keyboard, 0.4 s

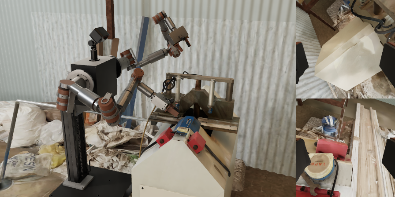R 153 612 1458, 81 52 -28, -19 -22 -96, 72. L 269 381 2126, 54 81 -23, -75 35 -56, 72. Camera 821, 0 34 94, 100 0 0

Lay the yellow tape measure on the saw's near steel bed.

R> d6 f53 w37 i2 q3 l2
